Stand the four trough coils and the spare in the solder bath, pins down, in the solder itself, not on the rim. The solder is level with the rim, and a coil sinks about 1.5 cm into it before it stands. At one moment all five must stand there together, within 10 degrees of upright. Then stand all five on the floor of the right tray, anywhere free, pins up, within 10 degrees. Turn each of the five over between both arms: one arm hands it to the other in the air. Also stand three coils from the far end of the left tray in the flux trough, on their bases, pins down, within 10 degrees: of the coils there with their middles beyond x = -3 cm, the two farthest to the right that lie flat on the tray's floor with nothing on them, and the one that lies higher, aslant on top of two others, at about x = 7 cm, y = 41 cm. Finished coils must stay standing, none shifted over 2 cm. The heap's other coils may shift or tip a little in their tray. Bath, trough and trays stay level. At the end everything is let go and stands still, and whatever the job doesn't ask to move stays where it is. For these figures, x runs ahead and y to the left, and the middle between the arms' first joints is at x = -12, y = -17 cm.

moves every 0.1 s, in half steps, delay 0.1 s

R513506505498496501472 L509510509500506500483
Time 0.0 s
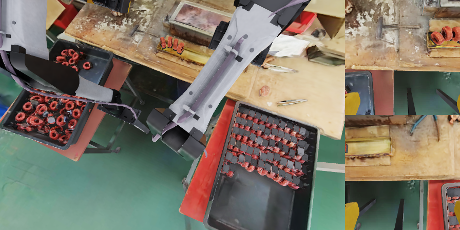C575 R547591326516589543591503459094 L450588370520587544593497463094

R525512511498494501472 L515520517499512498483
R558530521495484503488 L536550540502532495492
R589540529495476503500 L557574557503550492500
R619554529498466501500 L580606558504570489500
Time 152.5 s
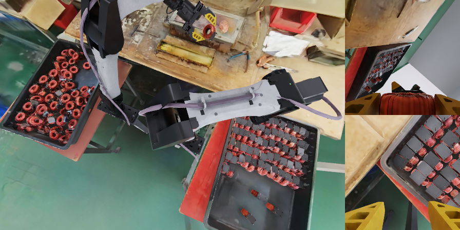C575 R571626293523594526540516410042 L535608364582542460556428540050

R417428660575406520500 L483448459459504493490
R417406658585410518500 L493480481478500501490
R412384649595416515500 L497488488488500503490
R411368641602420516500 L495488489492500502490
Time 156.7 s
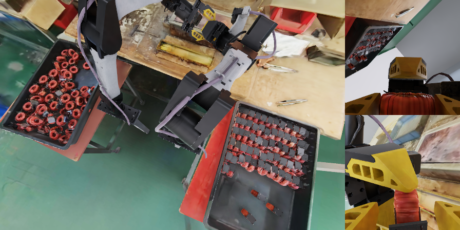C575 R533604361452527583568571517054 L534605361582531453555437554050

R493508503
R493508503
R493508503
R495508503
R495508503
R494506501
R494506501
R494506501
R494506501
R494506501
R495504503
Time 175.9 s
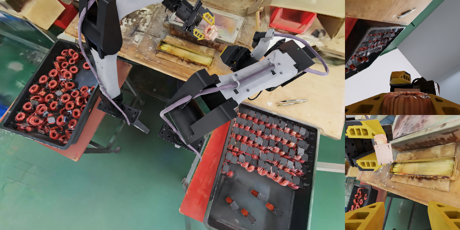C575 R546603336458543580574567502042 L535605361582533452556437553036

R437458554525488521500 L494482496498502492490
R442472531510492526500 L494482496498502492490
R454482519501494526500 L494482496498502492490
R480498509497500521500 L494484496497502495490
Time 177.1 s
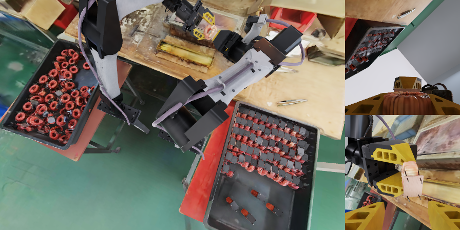C575 R540599347454530583570570514042 L535605361582533453556437553036

R496500500 L493484494497502495490
R496500502 L493484494497502495490
R496500502 L491484495497502495490
R496500500 L493484494497502495490
R496500500 L494484496497502495490
R496500502 L494484496497502493490
R496508506503498505513 L495492498498500496490
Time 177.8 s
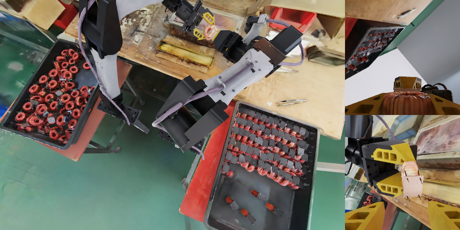C575 R540599347454530583570570514042 L535605361582533453556437553036

R497516512503496507513 L497498499500500500490
R493522519501496511506
R487524524501494513500 L499496498
R482520524500494513500 L498492496
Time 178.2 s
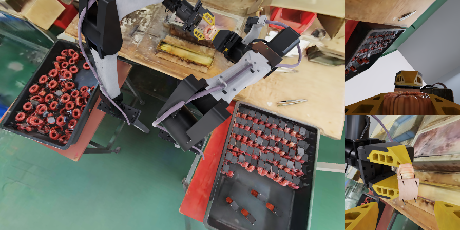C575 R541601349454529584571569515055 L535606361582534454557437553036

R481516520498496514500 L497492497
R475514527497496512500 L497490497
R469516534496498511500 L497490497497502495490
R468518539494498511500 L497488495497502495490
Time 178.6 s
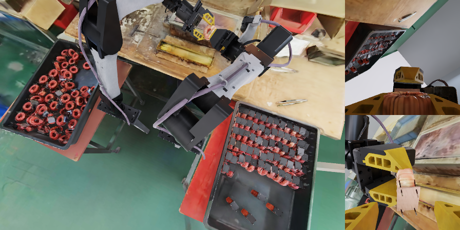C575 R539603352453526584570569517055 L535606361582535454557437553036

R469520538492500510500 L497490495497502495490
R475518531492502510500 L496490495497502495490
R482520524492502510500 L496490495497502495490
R490520516492502510500 L496490495497502495490
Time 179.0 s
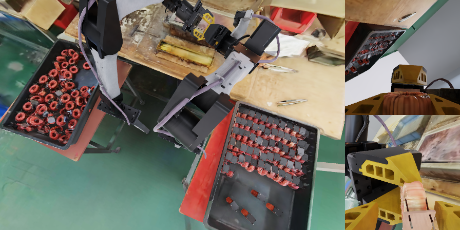C575 R534604359452525584569570519055 L535606361582535454557437553036

R492518512493500508500 L497490495497502495490
R493514508494500505500 L496490495497502495490
R493512508 L496490495497502495490
R492510506 L496490495497504495490
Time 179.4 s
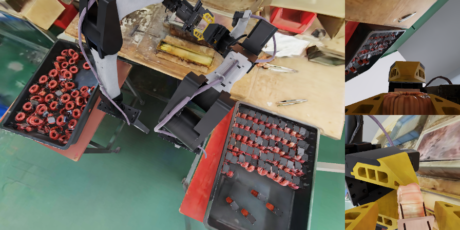C575 R534605360452526584568572516055 L535606361582535454557437553036

R492508506 L497490495497504495490
R494508505 L497488495497502495490
R494508505 L498486496499502494490
R494508505 L496486495499502494490
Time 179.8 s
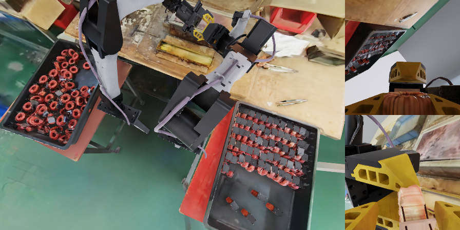C575 R534605360452527584567572515055 L535607361581535454557438554036

R494508505 L496484495499502494490
R494508505 L497484495499504494490
R494508505 L496484495499504494490
R495508503 L497484497499502494490
R496506502 L499484498500502491490
L498482496500504491490
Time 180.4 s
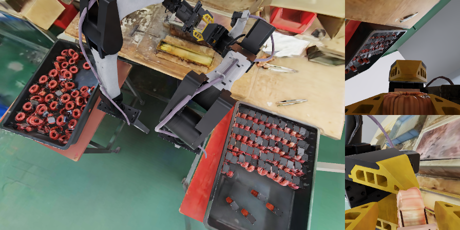C575 R533606361452527583567573515055 L535607361581536454558439554036

L497484495499504494490
L497484495499504494490
L498484496500504491490
L499482498500502491490
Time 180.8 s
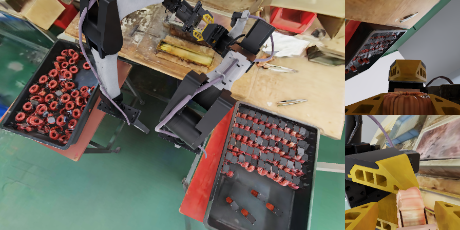C575 R533606361452527583567573515055 L535607361581536454558439554036

L498482496500502491490
L498484496500504491490
L496486495499504494490
L496484495499504494490
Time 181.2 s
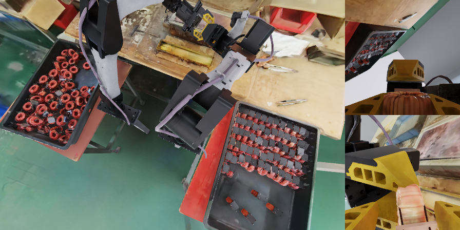C575 R533606361451527583567573515055 L535607362581535454557438554036

L497484495499504494490
L498482496500504491490
L498482496500504491490
R500498500500498500460 L498482496500504491490
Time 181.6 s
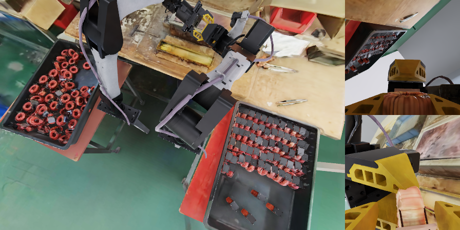C575 R533606361451527583567573515055 L535607361581536454558439554036

R499498498500498500460 L498482496500504491490
R500498500502498499468 L498482496500504491490
R496494500504498498477 L499484498501502493490
R497496499504498498477 L499484498501502493490
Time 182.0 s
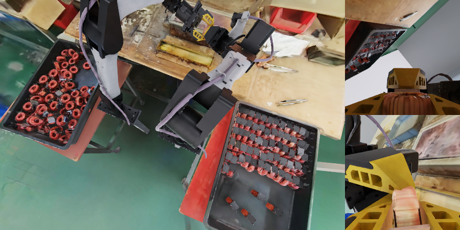C575 R533607361451527583566574514024 L535607361581535453557439554036

R497496499503498497477 L499484498
R497496499 L499484498
R497496499 L499484498
R497496499 L499484498
R497496499 L499484498
R497496499 L499486498
R497496499 L498486496
R497496499 L498486496
R497496499 L500486496
R497496499 L500486496
R497496499 L500486496
R497496499 L498486496
R497496499 L498486496
R497496499 L498486496
R497496499 L500486496500502496537
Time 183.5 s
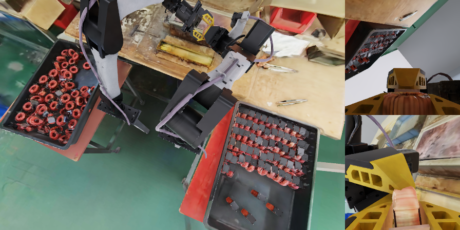C575 R533607361451527583566574515024 L535607361581534453557438554036

R497496499 L500486496500502496537
R497496499501498497480 L498486496500500496529
R502494499502500499479 L497490497
R505492496502502499479 L487490500
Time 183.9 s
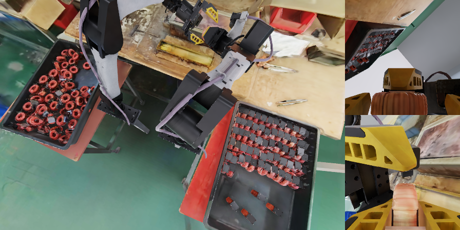C575 R533607361451527583567573516022 L535606362582533453556436553071

R506490495 L477488502
R519488478 L458482515
R529484462500504500490 L445472530
R555480448497514495490 L430480553520498495500
